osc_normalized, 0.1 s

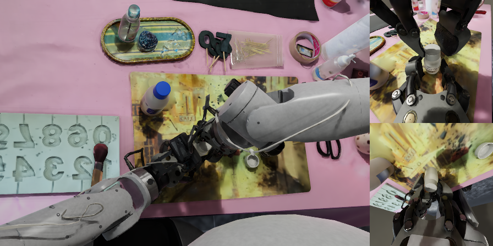R 280 -70 81, 0 0 -100, -63 -77 0, 32. L 277 -65 38, 49 -84 -23, -86 -50 0, 40. Camera 157 210 849, 21 -29 -93, -8 -96 28

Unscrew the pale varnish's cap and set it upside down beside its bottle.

[0.000, -0.001, 0.002, -0.002, -0.002, 0.196, 0.65, 0.000, 0.000, 0.000, 0.000, 0.000, 0.000, 0.54]
